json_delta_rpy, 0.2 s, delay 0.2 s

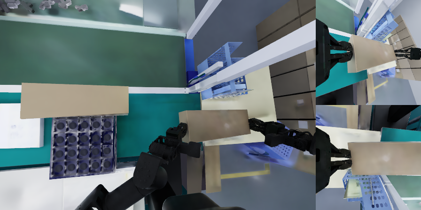R 271 -456 188, 32 18 -93, 94 5 33, 0. L 259 -86 185, 29 -67 -69, -94 -7 -34, 0. Camera 303 194 875, 10 -20 -98, -3 -98 19

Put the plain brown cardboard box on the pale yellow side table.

{"right": {"position": {"x": -1.1, "y": -13.0, "z": -5.8}, "rotation": {"roll": 0.3, "pitch": 0.1, "yaw": -0.4}}, "left": {"position": {"x": 0.2, "y": -13.8, "z": -5.3}, "rotation": {"roll": -0.9, "pitch": 0.2, "yaw": -0.8}}}
